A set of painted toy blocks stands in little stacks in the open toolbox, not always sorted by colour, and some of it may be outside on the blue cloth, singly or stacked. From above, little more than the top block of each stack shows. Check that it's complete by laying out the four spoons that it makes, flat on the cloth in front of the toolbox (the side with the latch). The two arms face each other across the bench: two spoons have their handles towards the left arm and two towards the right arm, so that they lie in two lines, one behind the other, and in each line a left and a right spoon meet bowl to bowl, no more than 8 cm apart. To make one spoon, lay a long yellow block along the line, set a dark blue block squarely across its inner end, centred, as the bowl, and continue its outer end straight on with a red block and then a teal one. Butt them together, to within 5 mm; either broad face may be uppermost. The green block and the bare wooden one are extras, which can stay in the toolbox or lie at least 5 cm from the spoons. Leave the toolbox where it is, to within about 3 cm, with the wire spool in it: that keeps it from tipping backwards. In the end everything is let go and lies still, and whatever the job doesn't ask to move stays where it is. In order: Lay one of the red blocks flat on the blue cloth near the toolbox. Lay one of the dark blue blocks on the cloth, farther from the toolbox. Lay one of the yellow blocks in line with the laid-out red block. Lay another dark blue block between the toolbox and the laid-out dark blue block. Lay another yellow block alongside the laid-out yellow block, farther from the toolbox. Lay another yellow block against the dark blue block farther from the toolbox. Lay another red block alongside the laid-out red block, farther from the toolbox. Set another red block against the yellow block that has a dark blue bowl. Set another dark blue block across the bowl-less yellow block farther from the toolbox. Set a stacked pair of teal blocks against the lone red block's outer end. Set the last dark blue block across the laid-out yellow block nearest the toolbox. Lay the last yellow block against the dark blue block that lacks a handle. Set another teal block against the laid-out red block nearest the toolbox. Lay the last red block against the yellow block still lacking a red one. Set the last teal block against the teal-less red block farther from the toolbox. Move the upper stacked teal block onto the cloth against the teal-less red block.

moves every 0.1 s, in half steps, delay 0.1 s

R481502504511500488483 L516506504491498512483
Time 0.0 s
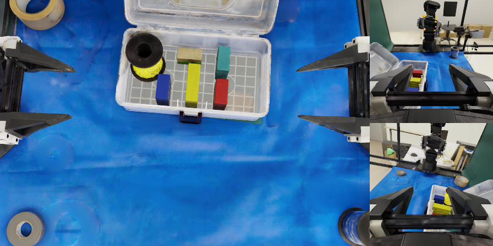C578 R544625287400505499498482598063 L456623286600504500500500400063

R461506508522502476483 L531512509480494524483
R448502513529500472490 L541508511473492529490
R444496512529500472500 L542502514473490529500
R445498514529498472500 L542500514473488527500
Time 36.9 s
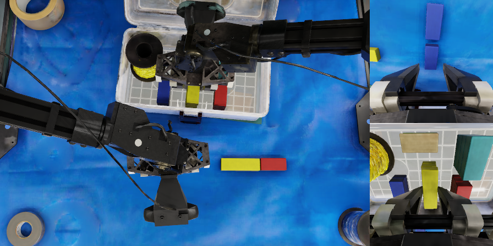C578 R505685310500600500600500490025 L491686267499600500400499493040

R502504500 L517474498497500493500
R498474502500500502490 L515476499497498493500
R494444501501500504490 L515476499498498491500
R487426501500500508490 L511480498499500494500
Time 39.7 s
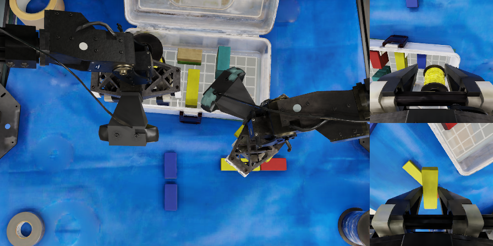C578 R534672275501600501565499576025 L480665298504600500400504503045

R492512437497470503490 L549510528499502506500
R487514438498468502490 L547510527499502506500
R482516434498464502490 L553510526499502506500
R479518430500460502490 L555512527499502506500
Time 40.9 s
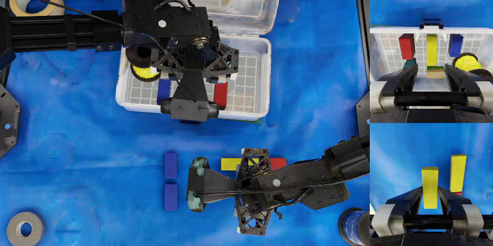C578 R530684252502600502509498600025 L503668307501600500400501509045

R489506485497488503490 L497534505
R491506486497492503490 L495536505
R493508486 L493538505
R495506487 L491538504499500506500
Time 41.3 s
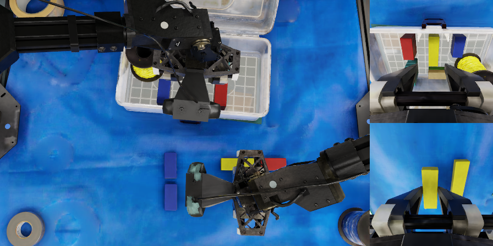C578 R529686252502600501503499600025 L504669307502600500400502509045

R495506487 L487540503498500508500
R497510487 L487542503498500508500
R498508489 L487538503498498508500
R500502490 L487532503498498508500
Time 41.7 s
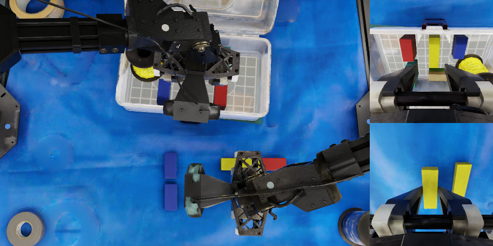C578 R529688252501600501503499600025 L504671308503600500401503510045

R500498490 L487528503498498508500
R498498489 L487528503498500508500
R498498489 L487528503498500508500
R498498489 L487528503498498508500
R500498490 L491522504
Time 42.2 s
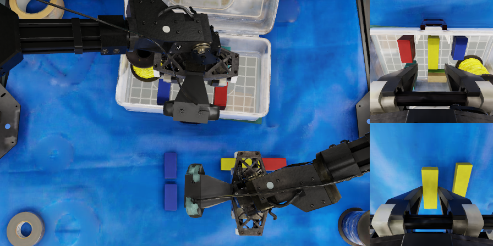C578 R529688251501600501503499600025 L504673308501600500400501509045

R500498492 L493512503
R499498496 L496506501
R497498497
hold
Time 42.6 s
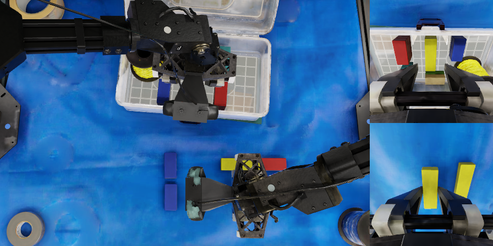C578 R529688250501600501502499600025 L503675308499600499400499509045

hold
R498498500
hold
R498498500
R498498500
R498498500
hold
R498512498 L500520500500502500500
R501526496 L498538502500504498500
R503530497 L498558502
R504526499 L500566502
R508518502 L498558502
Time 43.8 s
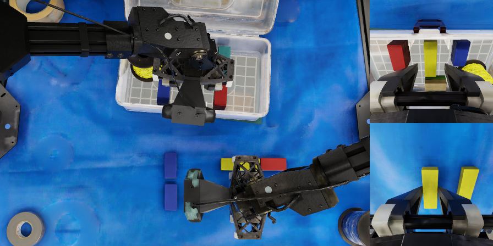C578 R528691250499600500501500600025 L502682308500600499401500510045

R510512502 L500544502
R511510505501502496516 L498524502
R512510503500502498516 L500510502
R511510505500502498511
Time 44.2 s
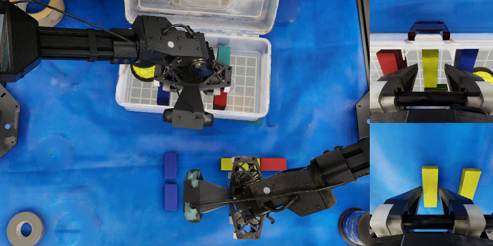C578 R527692249499600500502500600034 L502689308500600499401500510045

R511510505
R505478503
R502448500500502500500
R495422497499502506500
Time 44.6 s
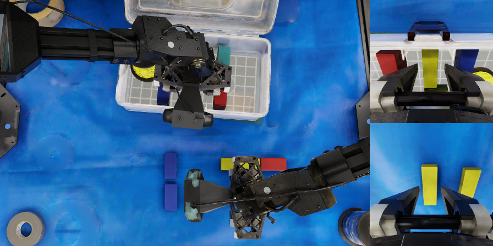C578 R528691250500600500502500600040 L502689308500600499401500510045

R493438496496500507500 L500502502500500502469
R495466497 L500504500500500502469
R498486500 L502500500500500500481
R498488500 L502500500500500500489
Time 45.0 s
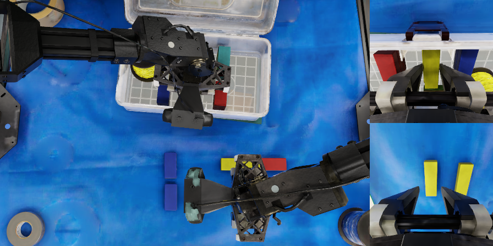C578 R528684249499600499502501600040 L502689308500600499401500510026

R498490500 L502498500500500498489
R498490502 L502498500500500498489
R498492500 L506470499
R500496502 L508440502501500496490
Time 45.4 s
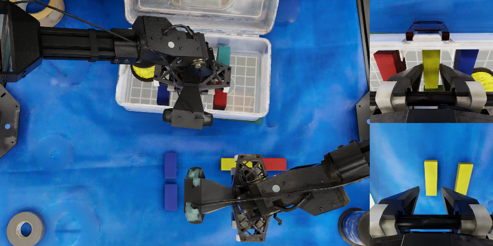C578 R527683249498600499502501600040 L502689308499600499401499511026

L516412504502500490490
L518416502503500488490
R513494507502490498512 L516408504502500490490
R527492514502480498512 L510402502502500492490
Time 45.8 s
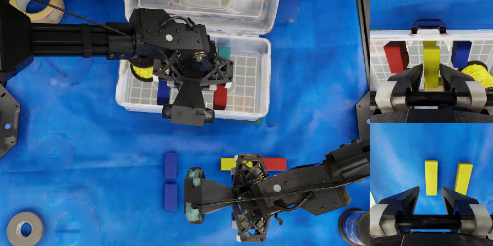C578 R527682249498600499501501600042 L502681308500600500401500511026

R537492519503476497507 L510396502502500492490
R555490531503472497500 L499424487502484492490
R569488540503466497500 L490456471501470494490
R554490535503476497500 L488476471501476496490
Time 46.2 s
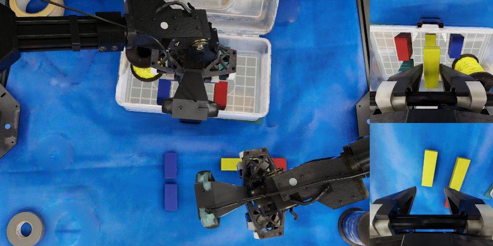C578 R533679252498600499484501599051 L502671308500600500400500504026

R555494539503480497500 L485484458498478498490
R561494549503476497500 L482482451499474496490
R562496551503476497500 L482482451501474496490
R559496558503476495500 L483484447501474496490
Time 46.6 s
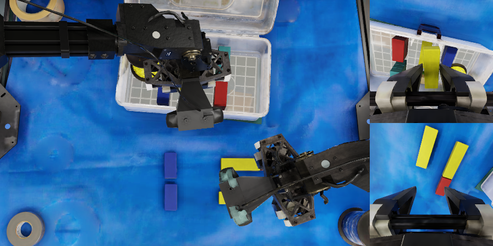C578 R542675257497600499467500594051 L499670303499600500401499487026

R557496564503474495500 L480484444499472496490
R551496563503478495500 L482484451499474496490
R537496570503478495500 L481484447499474496490
R526494578504474493500 L479486446501470496490
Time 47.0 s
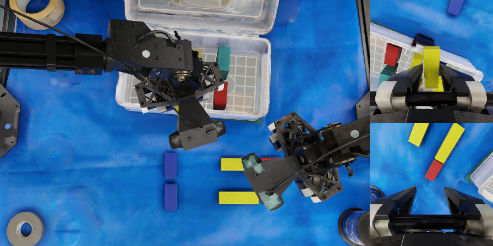C578 R550671267496600499451499587051 L496670295499600500405499469026

R519498572502478492500 L481486449501474496490
R497500569501478494500 L481484449501474494490
R479502567501476494500 L479486448499472494490
R470502561501478494500 L480486450499474496490
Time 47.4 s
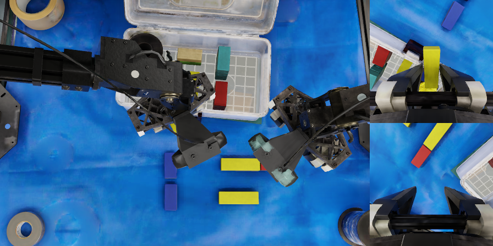C578 R550669279497600500437498577051 L492670287500600501412500452026

R456502558501478494500 L479492448499474496490
R446504556501474494500 L477498446499470496490
R450504548501478496500 L481498449499474496490
R447506545501478494500 L479500446499472496490
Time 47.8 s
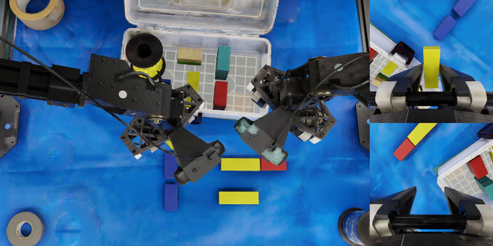C578 R542667288497600500424498565051 L489671280500600501423500436026

R440504546499474494500 L476504441499468496490
R453506535499480494500 L480502450499476496490
R454506533499480496500 L479504446499474496490
R448506531499474496500 L476508441499466496490
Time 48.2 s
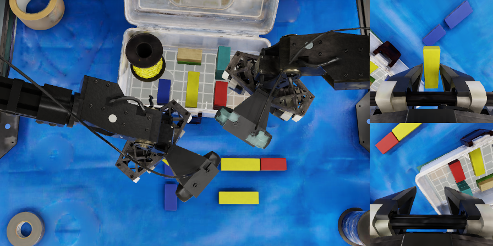C578 R533666295497600501415497553051 L485673272500600501436501423026

R448508531499468496500 L470510432498462498490
R452512530499468494500 L471510430498462498490
R457522525499468494500 L471516436500464498490
R463528520499468494500 L472522442502464500490
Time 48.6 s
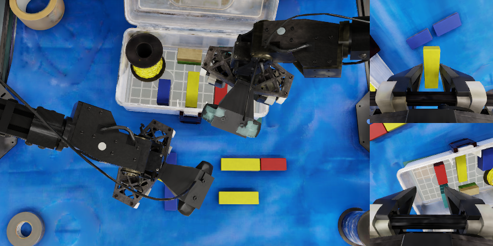C578 R524665300498600501406498533051 L481677261499600501458501409026

R471532518499468494500 L475520449500466500490
R476534515499468494500 L477522456500466500490
R487536511499482496500 L480524463502464500490
R495536505499494496500 L484526470502464500490
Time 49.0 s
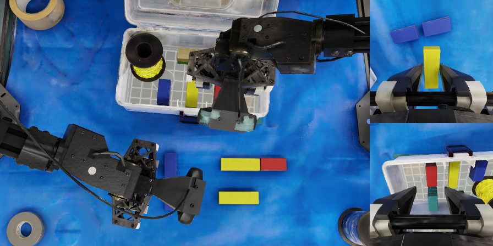C578 R519669302499600500401499513051 L478680254500600501480501402026

R501528504 L488518479502478500490
R505528503 L492520488500486500490
R508532502 L493522494502488500490
R510532502 L497520495502490500490
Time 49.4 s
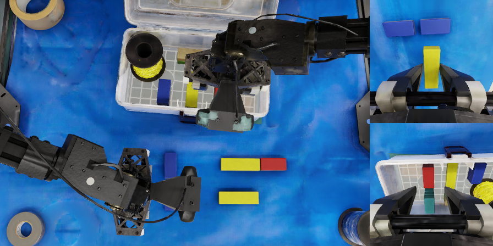C578 R517671302498600501401498511051 L477683251499600501495501400026

R510532502497500493500 L495520495
R512534501497500493500 L495522495
R512532501497502493500 L495518495
R512526501499502494500 L495516495
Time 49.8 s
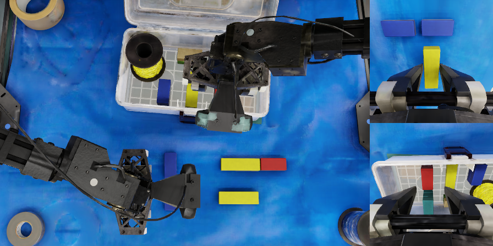C578 R517673302498600501401498510051 L477686251499600501499501400026

R512522501499502494500 L495518495
R514522501497502493500 L495514497
R512520501497502493500 L495510497
R512520501497502493500 L495506497
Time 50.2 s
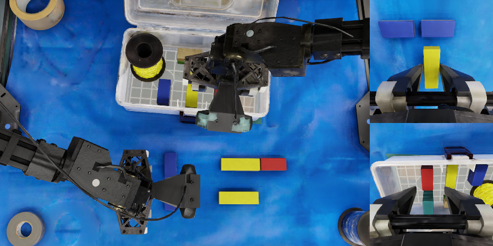C578 R517674303498600501401498510051 L477687251499600501499501400026

R510516502 L495504495
R508512502 L495504495
R504506499 L495504497
L498504498
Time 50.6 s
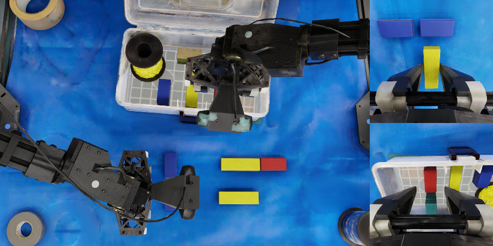C578 R519676303501600500401501511051 L476688251499600502499502400026

hold
hold
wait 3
R499514504 L498512500
R500530508500496500500 L498524498498498500490
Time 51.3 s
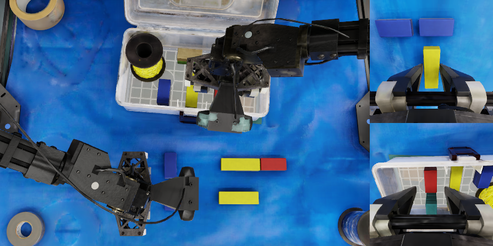C578 R519676303501600500401501511051 L476688250499600502499502400026

R500540508 L510526494498498498490
R501544504 L521518490
R502536502500500500488 L523510489
R500526500500500500488 L529500488
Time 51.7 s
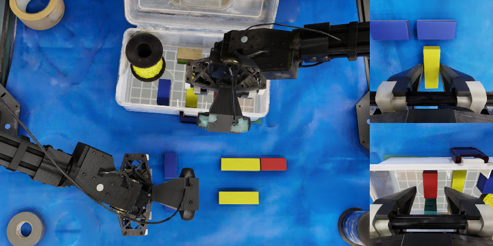C578 R519682304501600500400501510049 L477693250499600502499502400026

R500514502500500500468 L529496488
R502508502500500500474 L525494489
R500504500500500500486 L518494492
R502504500500500500490 L514492493
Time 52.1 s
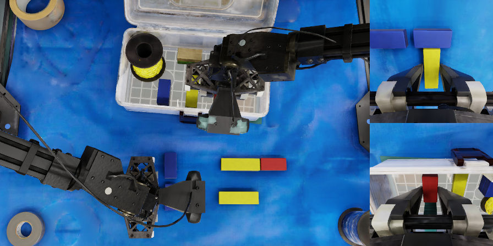C578 R519685304501600500400501510025 L479694249499600502499502400026

R495488503502500502490 L513494495499500496515
R487474501503500507490 L513494495499500496515
R487482495501498504490 L512494494499500496511
R485488486 L512494494
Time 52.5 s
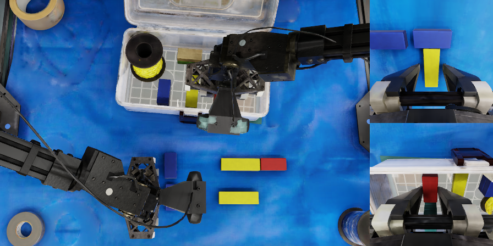C578 R519685304501600500400501510025 L480694249499600502499502400039

R484458488 L512452494
R482426490501498506490 L513412495495500493500
R486402499502500509490 L494412507497486495511
R489392504502502509490 L480432518497474495511
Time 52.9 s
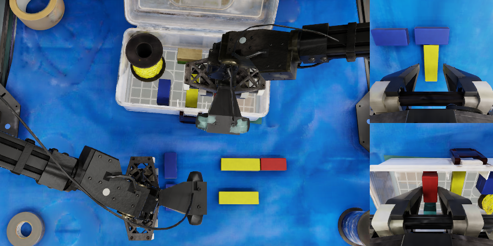C578 R518679303501600500400501509025 L480688248499600502500502400042

R491422504501502506490 L480462518498478498507
R503456488501516504490 L468470534498476500500
R514482473500530502490 L456468550498470500500
R514486474502526502490 L465472545498474498500
